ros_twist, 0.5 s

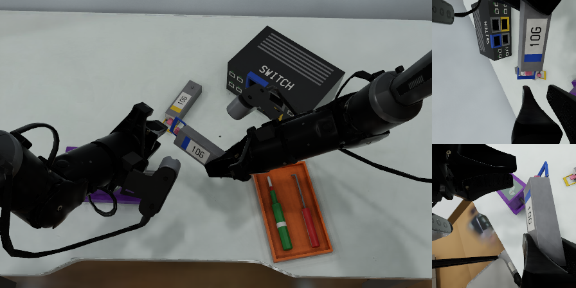R 273 -10 141, 2 80 -60, 67 -46 -58, 24. L 307 86 171, 67 -43 -61, -45 42 -79, 25. Camera 1 0 707, 48 -1 -88, 0 -100 1

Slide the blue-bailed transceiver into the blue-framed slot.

right_twist: {linear: {x: 0.004, y: -0.091, z: 0.040}, angular: {x: 0.08, y: -0.43, z: 0.17}}
right_gripper: {position: 0.000}
left_twist: {linear: {x: -0.012, y: -0.065, z: 0.064}, angular: {x: -0.24, y: -0.09, z: -0.52}}
left_gripper: {position: 0.042}
